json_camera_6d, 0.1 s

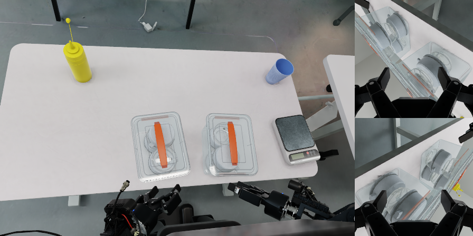R 181 216 760, -79 -28 55, -51 -18 -84, 87. L -29 213 716, 47 -39 79, -79 22 57, 87. Camera 851, 17 -35 -92
{"right": {"position": [0.181, 0.216, 0.760], "rotation": [-0.334, 0.943, -0.003, -0.514, -0.185, -0.838], "gripper": 0.087}, "left": {"position": [-0.029, 0.213, 0.716], "rotation": [0.399, 0.895, 0.200, -0.788, 0.223, 0.574], "gripper": 0.087}}

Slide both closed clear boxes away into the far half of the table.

{"right": {"position": [0.176, 0.221, 0.771], "rotation": [-0.355, 0.935, -0.003, -0.540, -0.208, -0.816], "gripper": 0.087}, "left": {"position": [-0.031, 0.219, 0.728], "rotation": [0.412, 0.889, 0.198, -0.798, 0.247, 0.550], "gripper": 0.087}}
